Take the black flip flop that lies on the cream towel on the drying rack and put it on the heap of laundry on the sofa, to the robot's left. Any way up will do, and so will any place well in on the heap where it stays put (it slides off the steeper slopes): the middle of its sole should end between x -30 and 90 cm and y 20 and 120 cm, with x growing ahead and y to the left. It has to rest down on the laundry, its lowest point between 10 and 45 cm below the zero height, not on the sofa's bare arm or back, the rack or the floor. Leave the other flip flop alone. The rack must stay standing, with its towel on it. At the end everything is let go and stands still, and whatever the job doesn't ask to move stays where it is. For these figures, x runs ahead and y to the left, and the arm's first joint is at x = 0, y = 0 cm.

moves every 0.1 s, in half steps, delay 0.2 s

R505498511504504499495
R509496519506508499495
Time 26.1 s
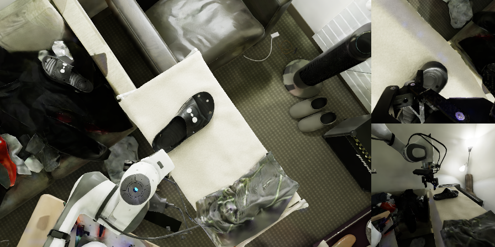C585 R474763235498599510401496517088e415656133

R524492548514522498483
R534490573523532497486
R545492595529540496475
R550496606531544496484
R549504610531546496471
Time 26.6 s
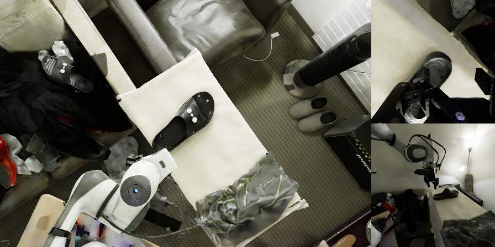C585 R477761241501598518403497526069e415656135

R547508612531546496479
R546516605531546496487
R542522601533546496500
R537526584529542498500
R529526569524536499500
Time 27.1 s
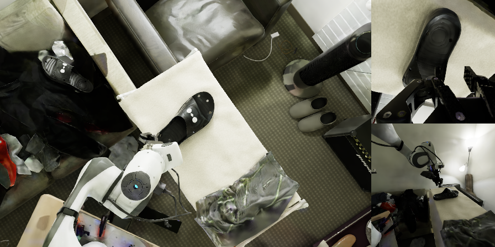C585 R486762259513593536414493550039e419657145

R521520549518526501500
R515514536514520500500
R509506523510512501500
R504500517506508501500
R500496512504506501500
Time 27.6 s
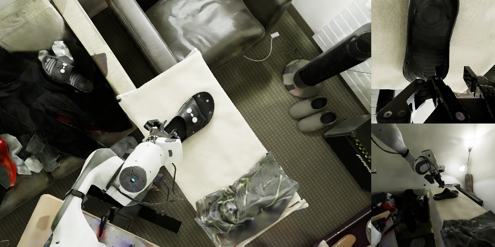C585 R491766269522587544424487563038e422658155

R501494510504504501500
R499496508
R499498506
R499498506
R499500504
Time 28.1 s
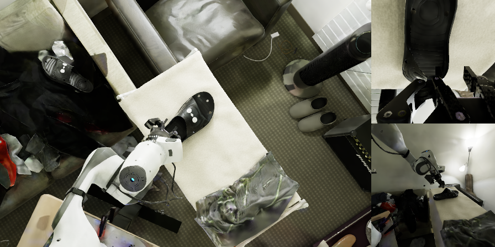C585 R491766270522587545425486565038e422658156

hold
hold
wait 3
R503512506
R504522513
R511544524
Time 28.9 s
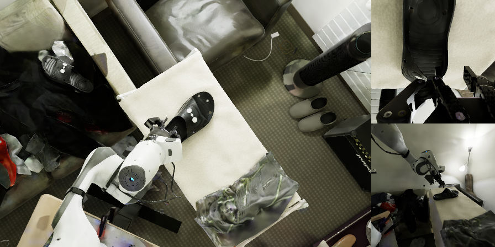C585 R491766270523586545426485565038e423659157

R514558530
R515552526
R516548527
R517540523
R517534521
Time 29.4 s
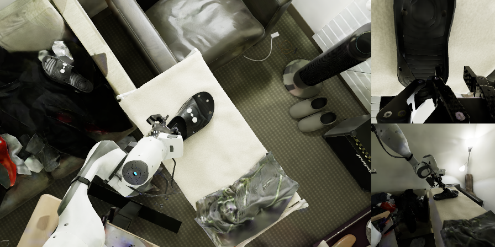C585 R492774274522586545427484567038e425661163

R516526516
R516522512
R515518508
R513516508
R513516506
